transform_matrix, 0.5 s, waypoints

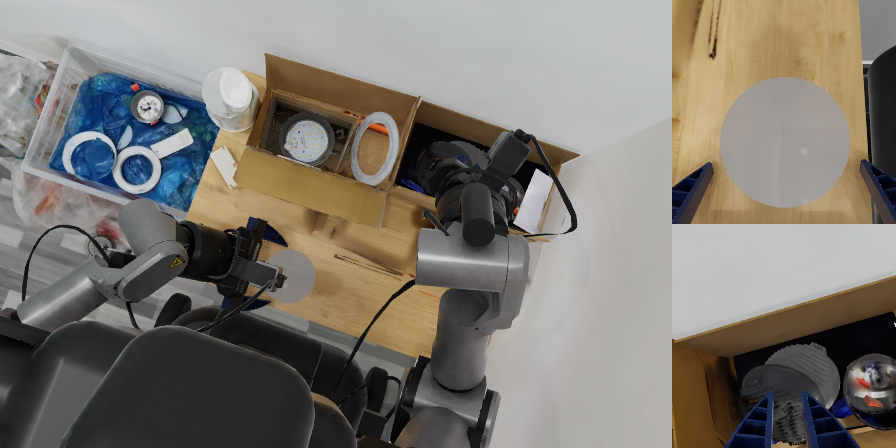R 429 -223 228, 56 0 -83, -23 -96 -15, 19. L 176 22 19, 2 -59 -81, -100 -4 0, 102. Camera 215 -76 1199, 7 1 -100, 33 -94 1
right matrix: 0.796 -0.230 0.560 0.429 -0.277 -0.961 -0.001 -0.223 0.538 -0.155 -0.828 0.228; gripper: 0.019
left matrix: 0.035 -0.999 0.021 0.176 -0.808 -0.040 -0.588 0.022 0.588 0.004 -0.809 0.019; gripper: 0.102

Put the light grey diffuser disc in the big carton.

right matrix: 0.796 -0.231 0.560 0.429 -0.278 -0.961 -0.001 -0.223 0.538 -0.155 -0.829 0.228; gripper: 0.020
left matrix: 0.031 -0.999 0.022 0.177 -0.809 -0.038 -0.587 0.006 0.588 0.001 -0.809 0.011
